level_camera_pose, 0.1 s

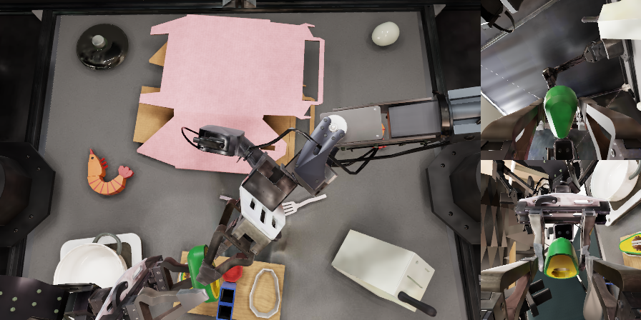R -43 449 -18, -66 39 -64, 11 90 43, 51. L -52 464 -45, 97 -19 16, 10 89 44, 43. Camera 698, -1 97 24, 100 1 0
R489612246434539436511590543051 L487616239597481516510589544043

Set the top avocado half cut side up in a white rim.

R489613245434539436511589543048 L487616239597481516510589544000
